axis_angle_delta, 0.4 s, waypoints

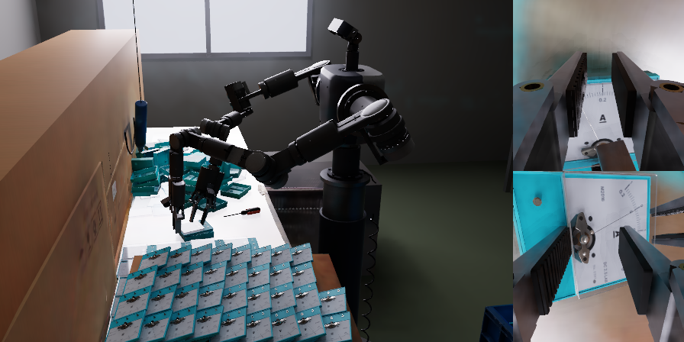R 557 50 61, 34 29 -90, 88 25 41, 35. L 629 84 52, 5 -11 -99, 33 -94 12, 18. Camera 522 1774 875, -10 -93 -34, -99 11 0

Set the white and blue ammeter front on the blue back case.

right position: 0.0 0.0 -0.6; rotation: 0.15 0.34 0.93 0.3; gripper: 3.4
left position: -0.1 -0.1 -0.6; rotation: 0.03 0.21 0.98 0.5; gripper: 1.7
